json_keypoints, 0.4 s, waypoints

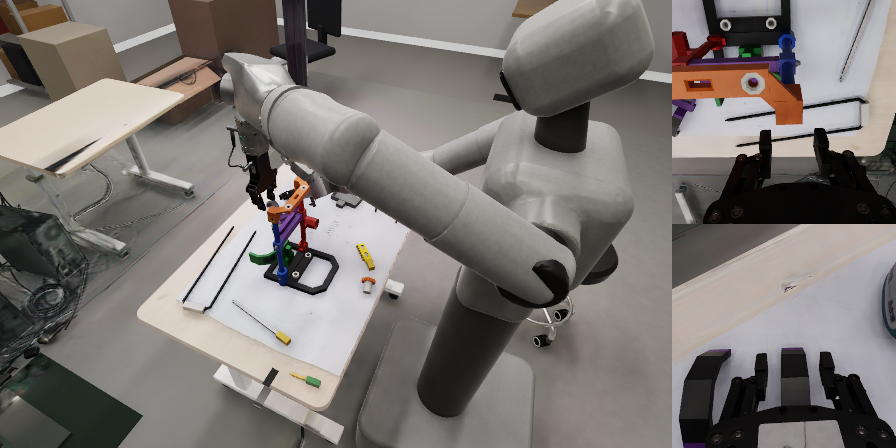R 678 -208 43, 68 -37 -63, -48 -88 -1, 40. L 524 102 306, -1 -1 -100, -4 100 -1, 33. Camera 95 614 844, 32 -65 -69, -90 -44 0
{"right": {"points": [596.3, -163.7, 119.2, 692.6, -181.5, 43.4, 663.4, -234.5, 43.0]}, "left": {"points": [525.4, 103.5, 425.6, 522.8, 128.1, 305.2, 524.7, 75.6, 305.9]}}

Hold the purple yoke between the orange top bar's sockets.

{"right": {"points": [599.3, -164.8, 117.0, 686.0, -201.3, 41.8, 676.3, -218.8, 41.8]}, "left": {"points": [525.3, 103.6, 425.3, 522.7, 128.4, 305.0, 524.7, 75.5, 305.7]}}
